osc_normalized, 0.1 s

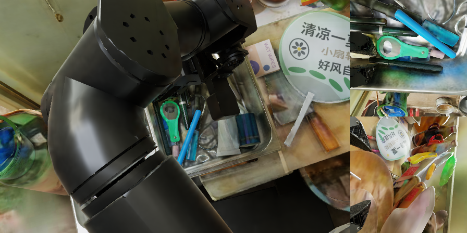R 267 -438 278, 75 32 -58, 39 -92 -2, 92. L 426 262 37, -3 52 -85, -6 85 53, 15. Camera 167 290 757, 27 -8 -96, -24 -97 1

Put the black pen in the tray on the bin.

[0.000, 0.000, 0.000, 0.000, 0.000, 0.000, -1.00, -0.005, -0.001, 0.001, 0.000, 0.000, 0.000, 1.00]
